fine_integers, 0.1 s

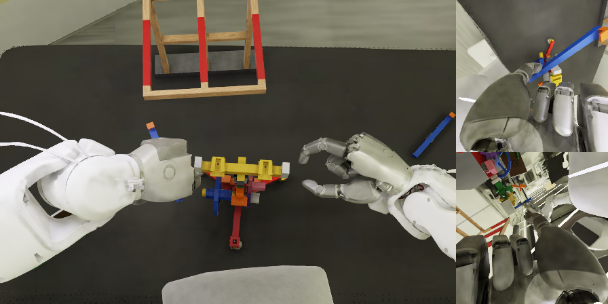R 392 -91 270, -10 95 -31, -93 -20 -30, 27, tips -49 -73 197, -46 -106 197, -28 -73 100, -8 -77 94, 10 -85 84. L 372 134 271, 32 10 -94, 43 -90 5, 10, tips -44 84 189, -44 101 188, -28 77 99, -7 79 94, 11 85 83. Camera 170 35 1015, 32 1 -95, 2 -100 0
39151,-9126,26957,-16739,10760,9059,2670,-4892,-7278,19683,-4551,-10567,19653,-2820,-7317,9960,-825,-7713,9401,1013,-8458,8399,37158,13426,27120,-29909,-6977,-5222,964,-4395,8384,18943,-4447,10134,18839,-2816,7663,9902,-742,7901,9386,1114,8545,8338

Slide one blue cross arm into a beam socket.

39130,-9766,24610,-14749,11004,10592,2959,-4892,-7279,19682,-4546,-10554,19648,-2828,-7329,9947,-825,-7713,9400,1012,-8458,8399,35892,8508,27742,-31152,-5475,-5105,0,-4400,8376,18948,-4447,10132,18838,-2813,7658,9908,-747,7908,9378,1114,8545,8338
